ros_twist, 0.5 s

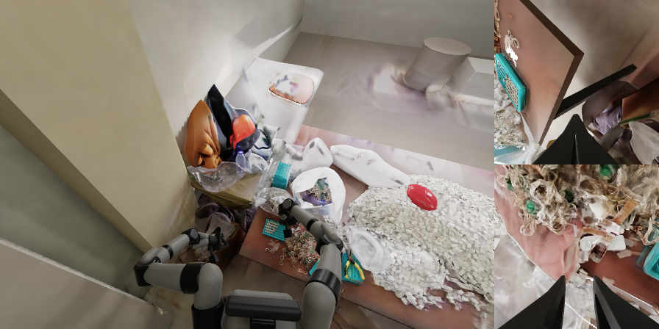R 487 -202 72, 6 -59 -81, 9 81 -58, 24. L 344 174 55, 12 -70 -70, -11 69 -71, 0. Camera -72 33 1257, 63 4 -77, 6 -100 0

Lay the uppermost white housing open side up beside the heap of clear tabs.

right_twist: {linear: {x: -0.011, y: -0.014, z: -0.015}, angular: {x: 0.86, y: -0.21, z: -0.43}}
right_gripper: {position: 0.026}
left_twist: {linear: {x: 0.000, y: 0.000, z: 0.000}, angular: {x: 0.00, y: 0.00, z: 0.00}}
left_gripper: {position: 0.000}
